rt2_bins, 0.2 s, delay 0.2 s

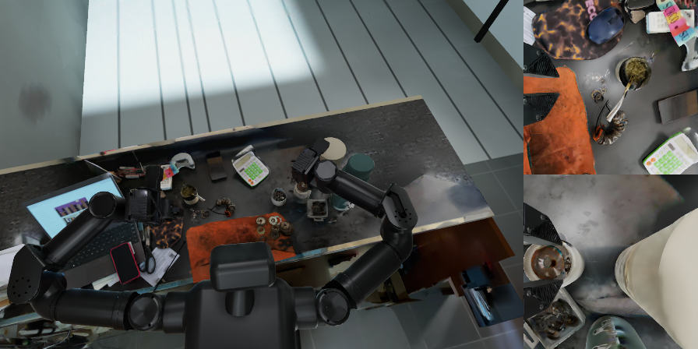R 500 -242 120, 16 -12 -98, -64 -77 0, 40. L 343 237 206, 25 -17 -95, -5 -98 17, 18. Camera -93 -48 1276, 48 -2 -87, -3 -100 0

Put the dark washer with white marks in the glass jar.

0 128 128 128 128 128 130 118 128 128 128 128 128 128 211
